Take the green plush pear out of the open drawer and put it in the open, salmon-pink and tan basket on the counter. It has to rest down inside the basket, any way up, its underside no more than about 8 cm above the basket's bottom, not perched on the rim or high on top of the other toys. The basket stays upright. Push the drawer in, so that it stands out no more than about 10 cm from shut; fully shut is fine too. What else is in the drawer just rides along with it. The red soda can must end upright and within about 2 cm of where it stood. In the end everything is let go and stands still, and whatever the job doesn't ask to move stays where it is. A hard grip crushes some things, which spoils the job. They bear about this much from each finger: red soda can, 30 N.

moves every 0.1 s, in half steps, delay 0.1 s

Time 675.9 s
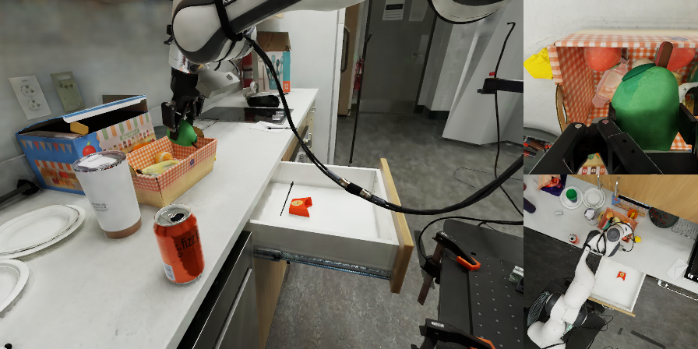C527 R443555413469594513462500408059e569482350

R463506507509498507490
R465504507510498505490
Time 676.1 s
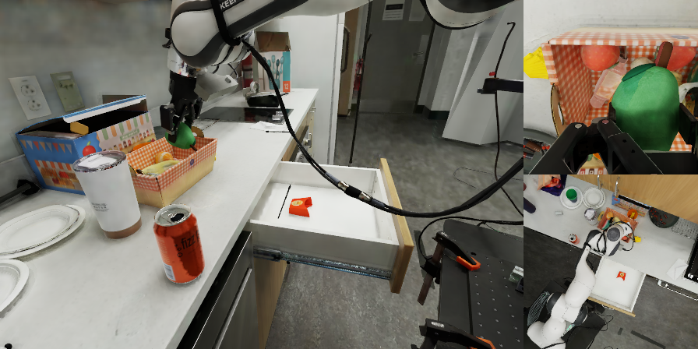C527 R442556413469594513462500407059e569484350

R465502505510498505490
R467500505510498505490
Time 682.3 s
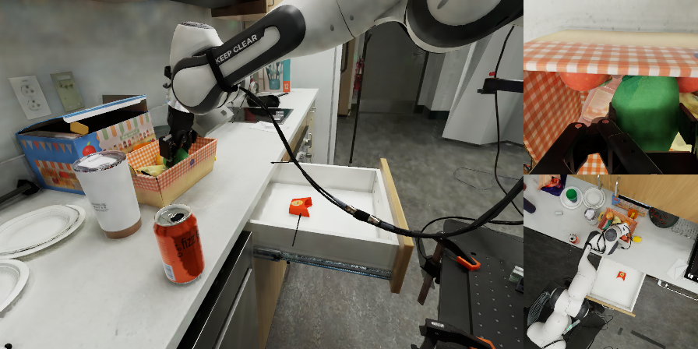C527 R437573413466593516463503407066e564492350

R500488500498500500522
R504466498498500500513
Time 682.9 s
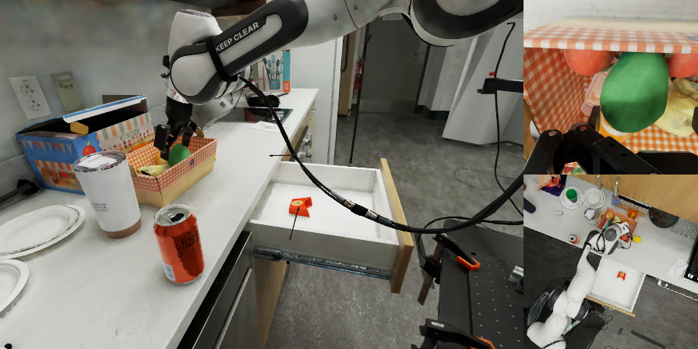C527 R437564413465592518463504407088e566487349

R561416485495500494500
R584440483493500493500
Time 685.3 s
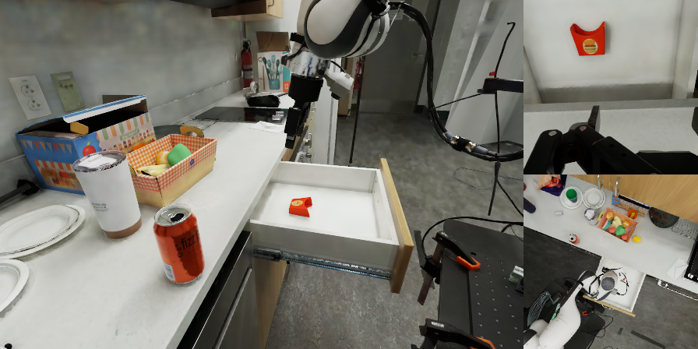C527 R522562407485599507464501407088e611446330

R585500491500492500500
R585500491500492500500
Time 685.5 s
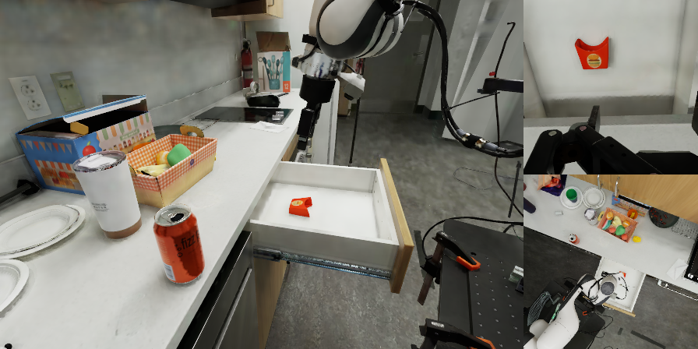C527 R529563406486599507465501406088e614445327

R583500493500492500500
R583502493500492500500
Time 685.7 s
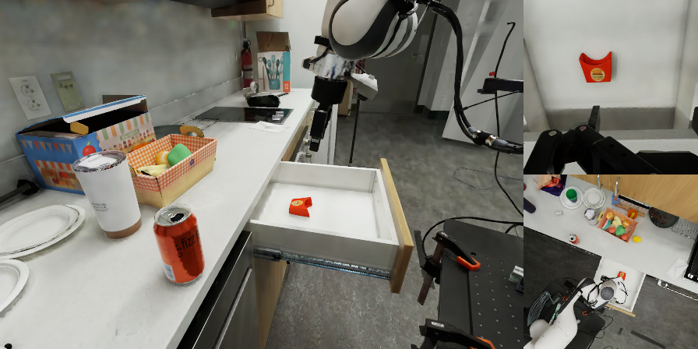C527 R536564405488599506465501406088e617444325

R583504493500492498500
R583506493498492498500
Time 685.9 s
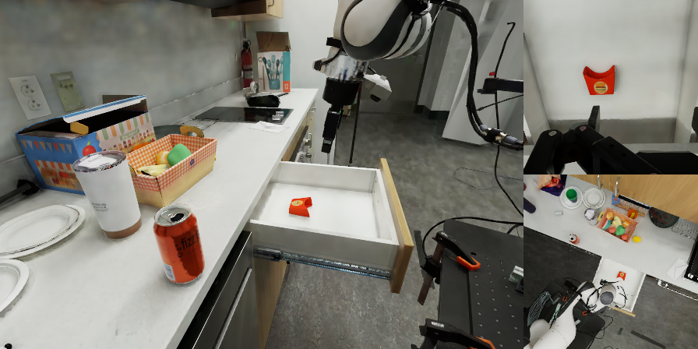C527 R544565405489599505466501406088e619443323

R583506495498492498500
R583508497500492498500
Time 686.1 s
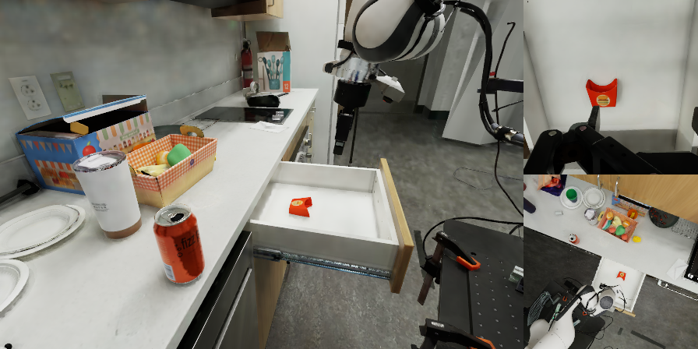C527 R551566404490599504466501406088e622443321

R583510497500490498500
R583512497500490498500
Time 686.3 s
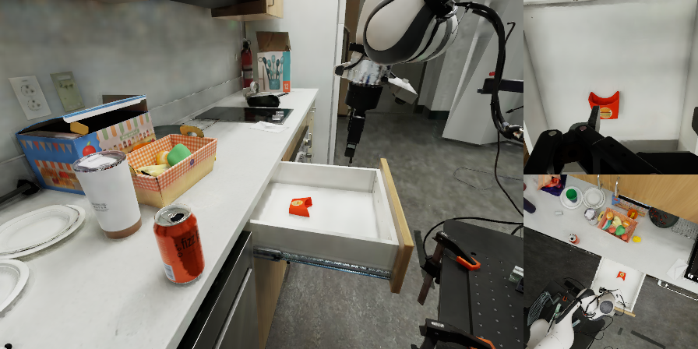C527 R558568403491600503466500406088e624442319

R584514501500490496500
R584516503502492496500
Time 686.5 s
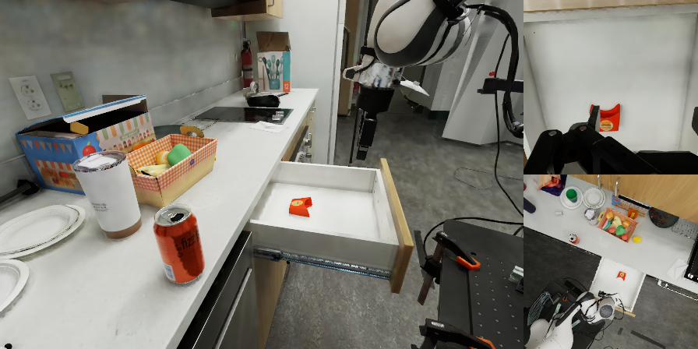C527 R565570402492600501467499406088e626442318

R584520505502492496500
R582524507502490496500
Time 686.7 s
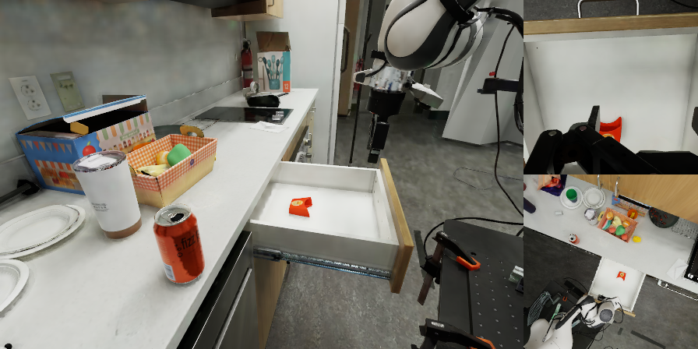C527 R572572401494600500467498406088e628442317

R580528509502490496500
R577532510504490496500
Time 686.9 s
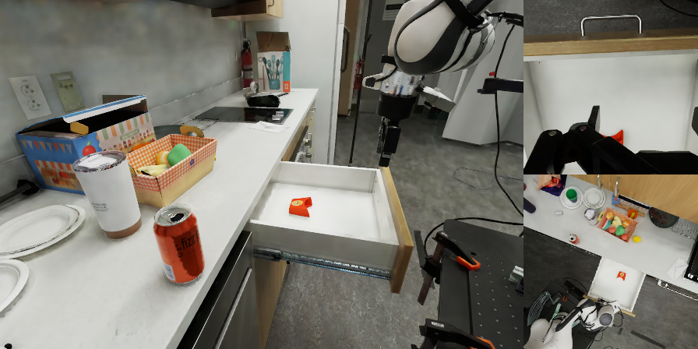C527 R578575400495600499467498406088e629442316

R575536512504490496500
R573544512504492496500
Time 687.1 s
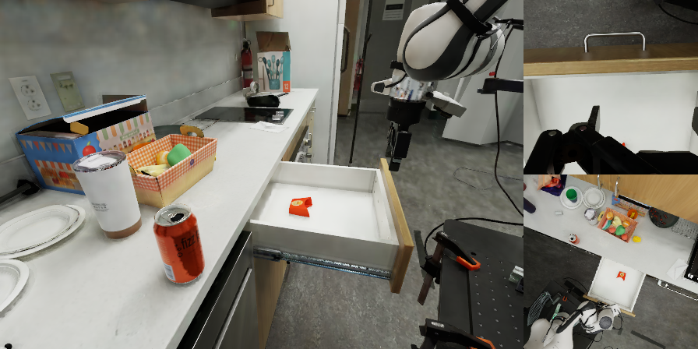C527 R584578400496600499468498405088e629442316

R569550514502492496500
R563560517502492494500
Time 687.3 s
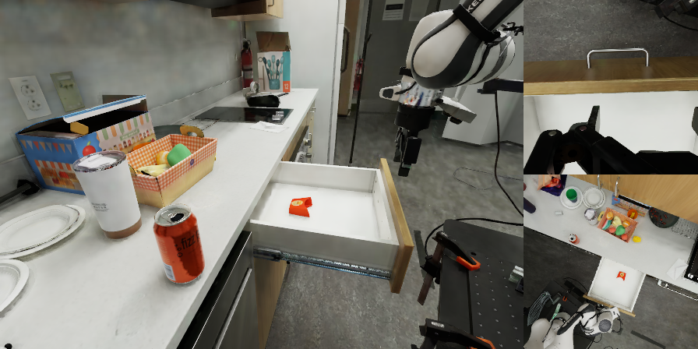C527 R590582399497600499468498405088e630442317

R556570521502490494500
R542578524502490494500
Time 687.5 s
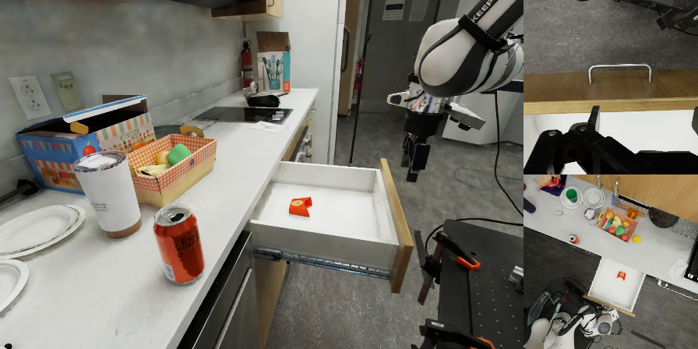C527 R595586398498600499468498405088e629442319

R530576527502492496500
R522570528502492496500
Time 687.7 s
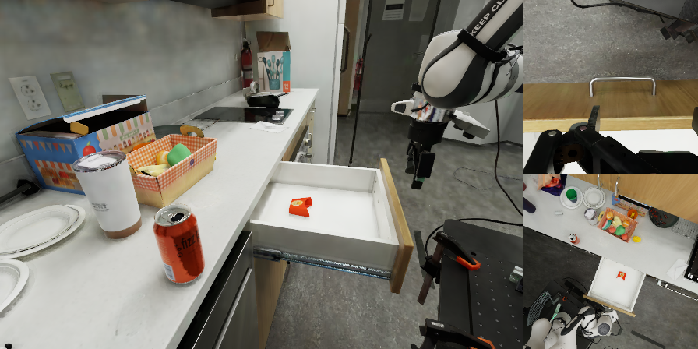C527 R598591398499600499469499405088e627443323

R512550529502492498500
R504542528502494498500
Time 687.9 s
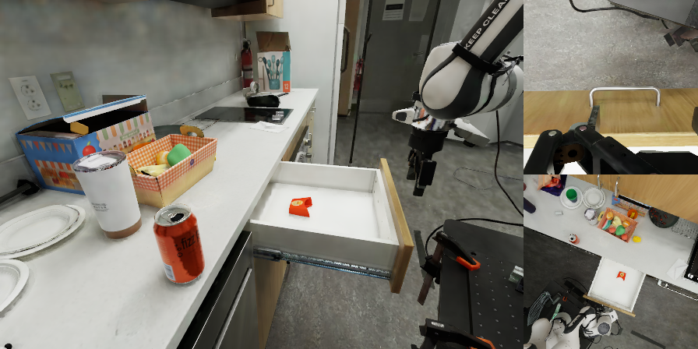C527 R600596398500600499469499405088e625443327

R500536530502494500500
R496532530
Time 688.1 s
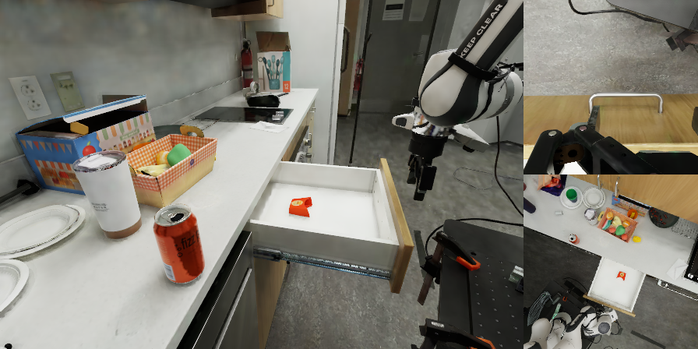C527 R600598398500600499469499405088e624444330

R494530530
R494528530
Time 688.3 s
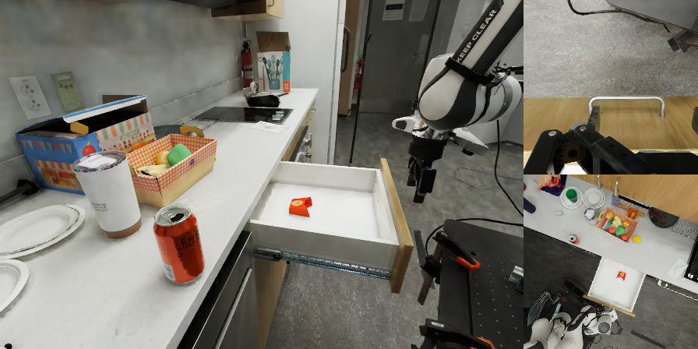C527 R601600398500600499470499405088e623444331

R491528531
R489528531502494500500
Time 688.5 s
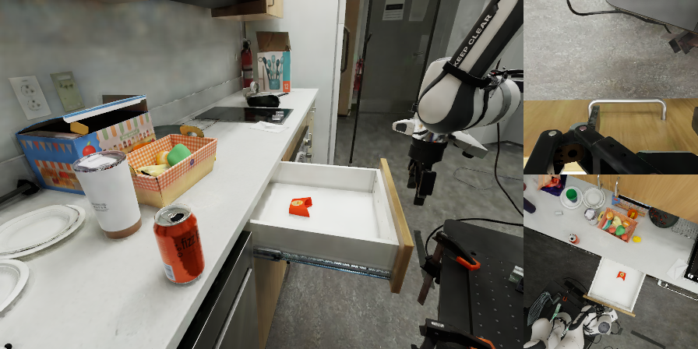C527 R601601398500600499469499405088e622445333

R487528531502494500500
R485522531502494500500
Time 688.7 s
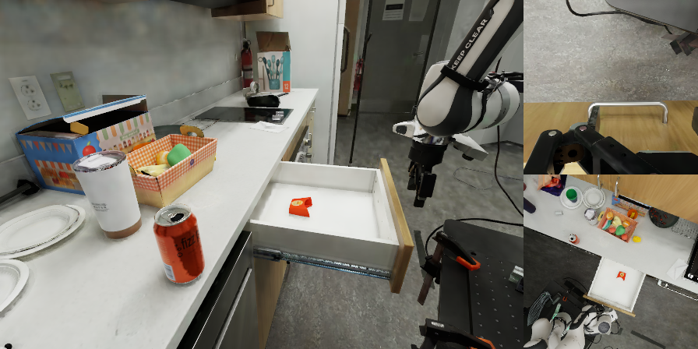C527 R601603398500600499469499405088e621445335

R485516533502494500500
R485510533502494500500
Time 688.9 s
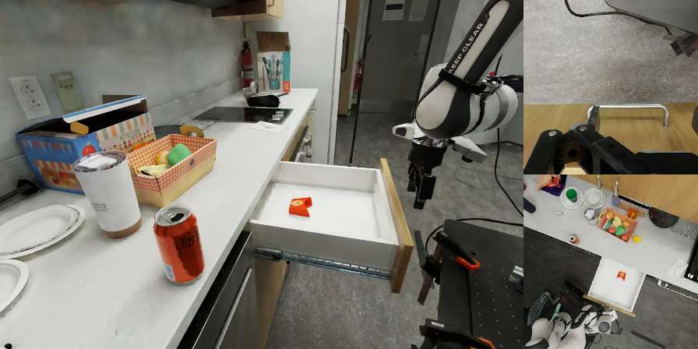C527 R601604398500600498469499405088e620446336

R485508533502494500500
R485506533502494500500
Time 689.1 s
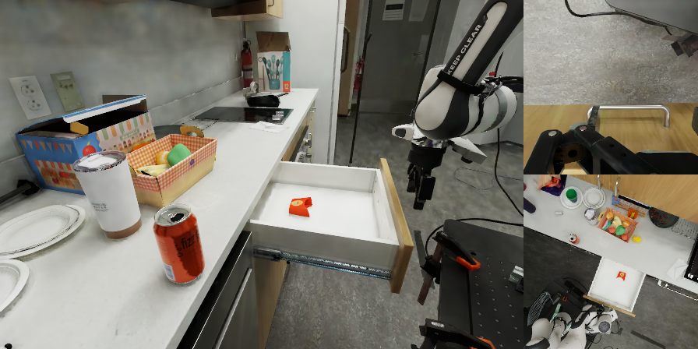C527 R601604398500600498469499405088e620446336

R485506531502494500500
R488506527
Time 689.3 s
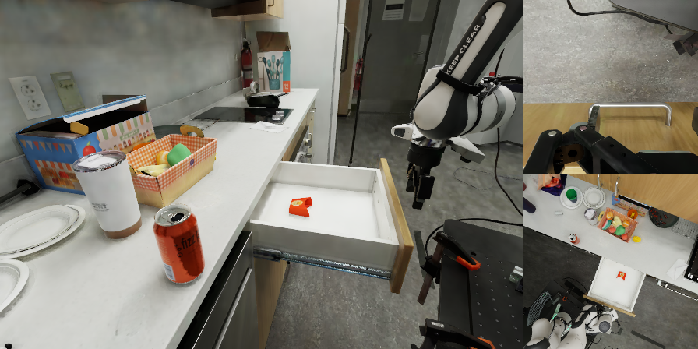C527 R600604400500600499471499404088e620446337

R493508517
R499506510
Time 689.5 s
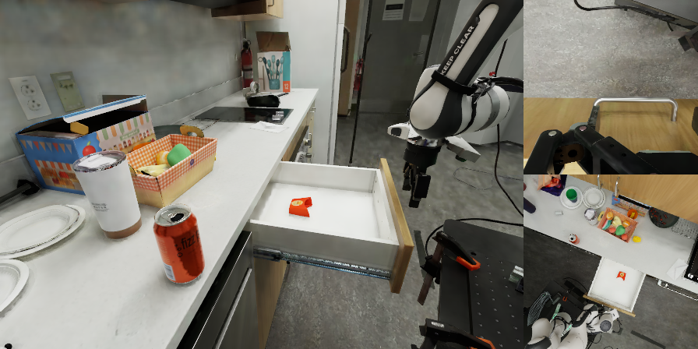C527 R599605401500600499472499404088e619447338

R502502504
hold
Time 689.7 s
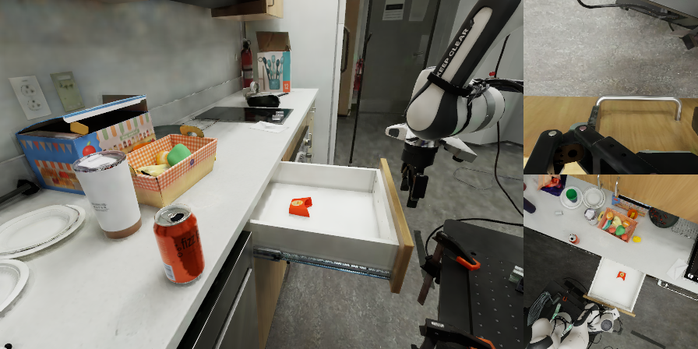C527 R599605402501600499472499404088e618447339

R502496498
R500494498
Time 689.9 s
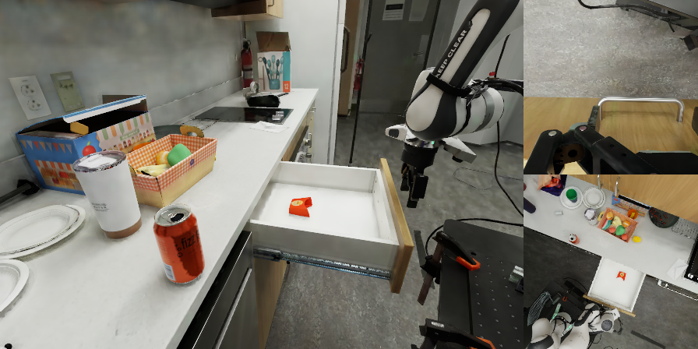C527 R599606402501600499472499404088e618447340

R500494496
R500496496
R500496496
R500496496
R500496496
R500496496
R500496496
R500496496
R500496496
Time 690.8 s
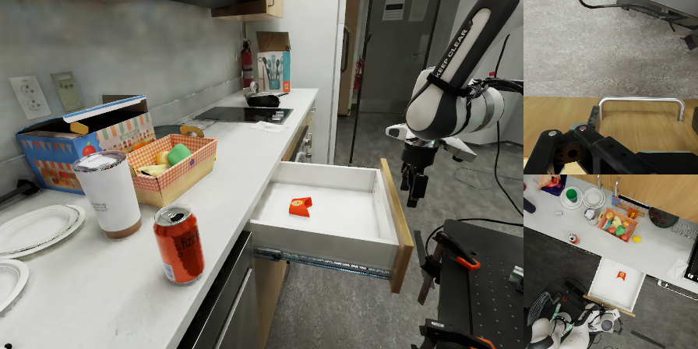C527 R599605402501600499472499404088e618447339

R500498496
hold
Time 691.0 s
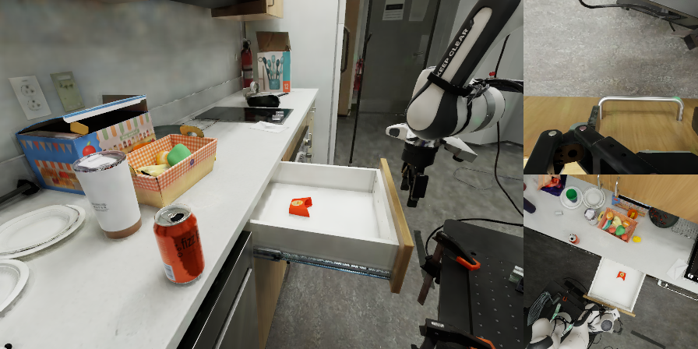C527 R599605402500600499472499404088e618447339

hold
hold
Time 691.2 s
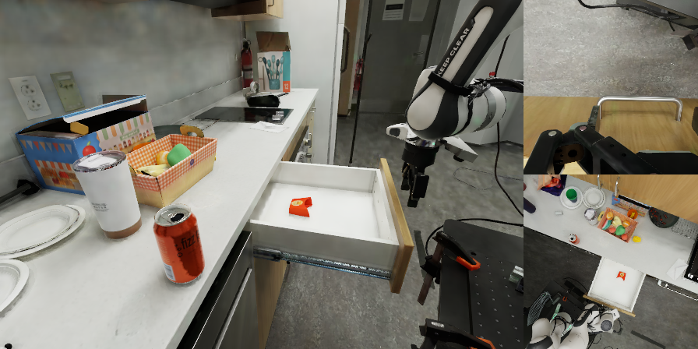C527 R599605402500600499472499404088e618447339

hold
R484502505
R467504511
R451504516502500502500
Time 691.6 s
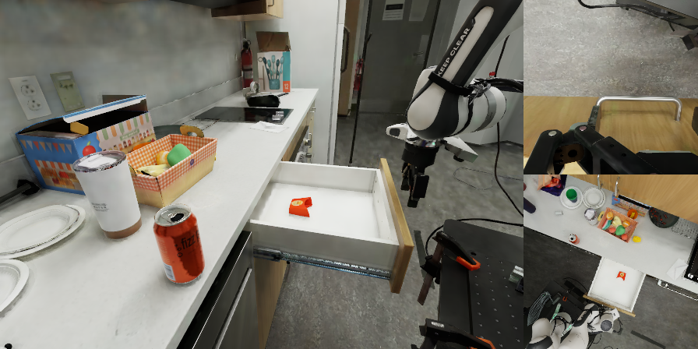C527 R599605402500600499473499404088e618447339

R440506523
R429508528
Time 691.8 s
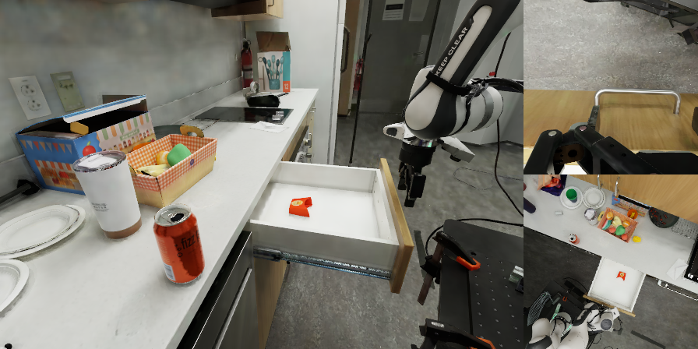C527 R595604402499600500473500404088e618447338

R421512532
R407514536
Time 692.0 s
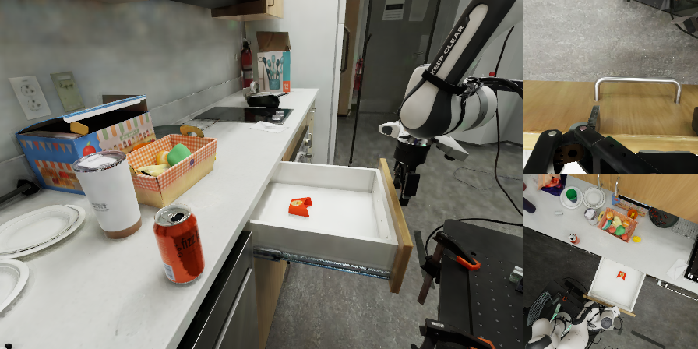C527 R592604403499600501472500404088e617447339

R390514541
R378514544498500500500
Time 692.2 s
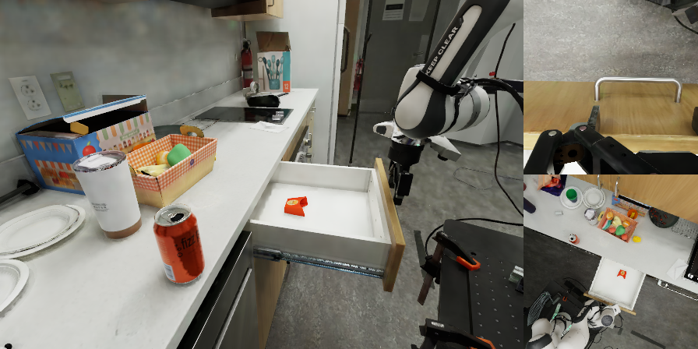C527 R587604405498600501472501404088e615448340

R374514546500500502500
R374514546
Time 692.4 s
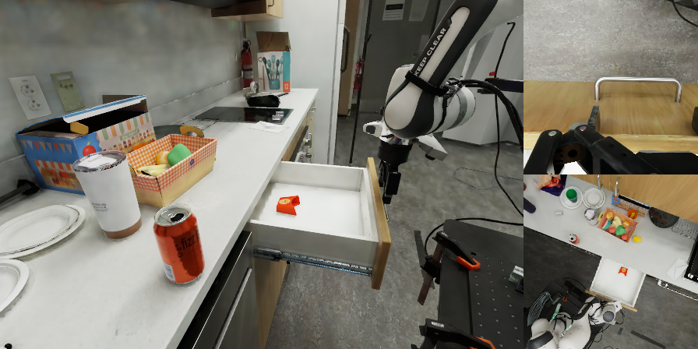C527 R580604407498600502472501404088e612449342

R376514544500502504500
R378514544502502506500
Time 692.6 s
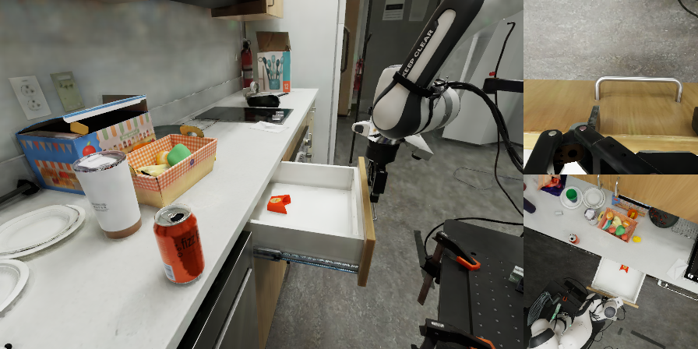C527 R572604409497600503472501404088e609451343

R378512544501502508500
R378512544503500510500
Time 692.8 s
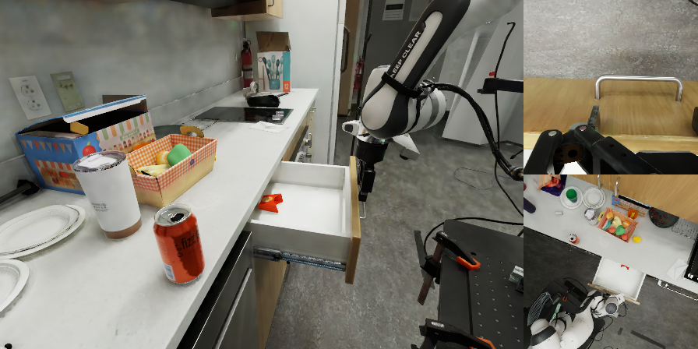C527 R565604411495600503472502404088e607452345

R378512544503500510500
R376512544503500510500
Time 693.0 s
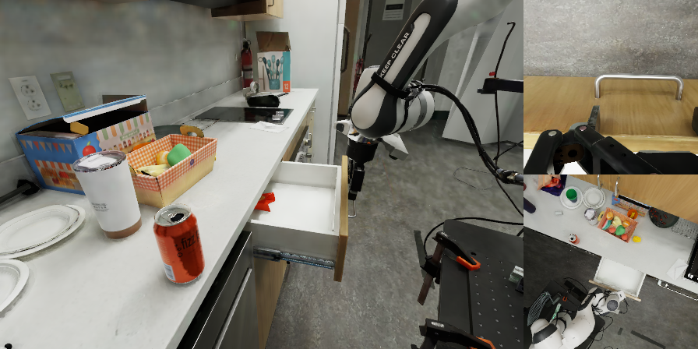C527 R559604413492600504472502404088e605453346

R374514546505502510500
R370514546505502510500
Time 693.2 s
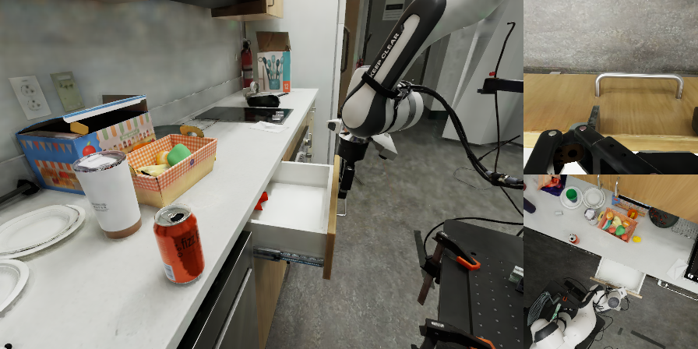C527 R552604415490599505472502404088e603455348

R370516546507502513500
R368516545507500513500
